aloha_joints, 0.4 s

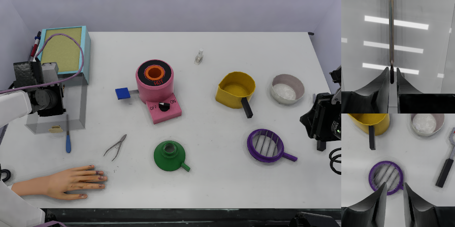R joints -9 47 50 -40 -12 -9, 249 -317 221, 82 8 -57, 10 -100 0, 21. L joints 8 101 57 -11 0 2, 391 373 29, 57 9 -82, 14 -99 -1, 7. Camera -35 16 727, 51 -1 -86, -1 -100 1
[0.148, 1.762, 0.988, -0.194, -0.003, 0.029, 0.08, -0.156, 0.819, 0.876, -0.706, -0.206, -0.149, 0.22]

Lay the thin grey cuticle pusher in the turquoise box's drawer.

[0.149, 1.759, 0.984, -0.201, 0.003, 0.028, 0.26, -0.156, 0.819, 0.876, -0.706, -0.206, -0.149, 0.24]
